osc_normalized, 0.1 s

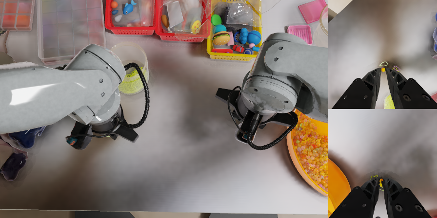R 314 -173 22, -1 0 -100, 50 87 -1, 8. L 319 108 24, 0 0 -100, 67 75 -1, 9. Camera 102 19 827, 29 -3 -96, -9 -100 0

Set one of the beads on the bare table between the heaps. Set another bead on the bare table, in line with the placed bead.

[0.012, 0.013, 0.057, -0.004, 0.010, 0.031, 1.00, 0.001, -0.030, 0.059, 0.004, -0.002, -0.041, 1.00]
